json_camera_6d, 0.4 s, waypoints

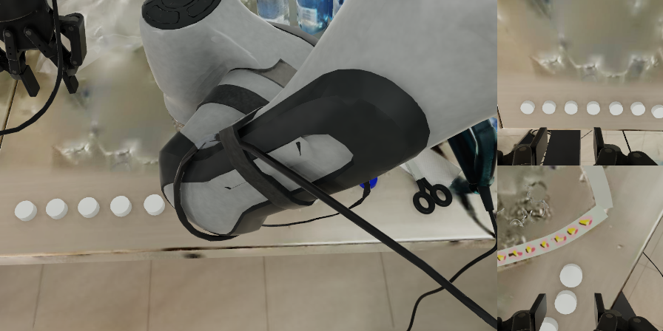R -20 29 704, 10 46 88, 43 78 -46, 52. L -257 -104 654, 10 68 72, 99 -6 -9, 50. Camera 700, -10 -47 -88
{"right": {"position": [-0.020, 0.029, 0.704], "rotation": [0.897, -0.425, 0.120, 0.430, 0.779, -0.455], "gripper": 0.052}, "left": {"position": [-0.257, -0.104, 0.654], "rotation": [0.018, -0.729, 0.684, 0.995, -0.056, -0.086], "gripper": 0.050}}

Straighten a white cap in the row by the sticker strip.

{"right": {"position": [-0.046, 0.042, 0.725], "rotation": [0.912, -0.395, 0.105, 0.395, 0.786, -0.475], "gripper": 0.052}, "left": {"position": [-0.256, -0.104, 0.655], "rotation": [0.015, -0.731, 0.682, 0.995, -0.057, -0.083], "gripper": 0.050}}
